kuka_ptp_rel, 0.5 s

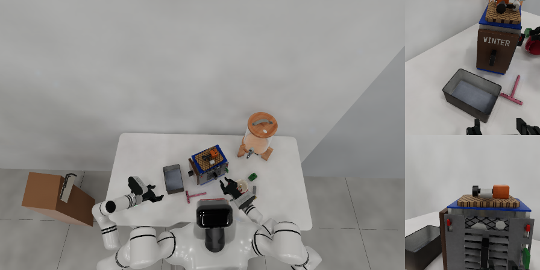R joints -17 107 -134 -84 7 -19 7, 346 -84 126, 80 52 -29, 53 -85 -2, 26. L joints 10 -101 69 105 -72 -88 60, 285 268 160, 42 -49 -77, -76 -66 0, 62. Camera -93 44 1396, 50 -1 -87, -3 -100 0

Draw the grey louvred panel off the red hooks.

R: PTP_REL {A1 -6.26, A2 14.92, A3 1.03, A4 6.15, A5 -0.31, A6 -1.65, A7 -14.28}
R: GRIP(26.4)
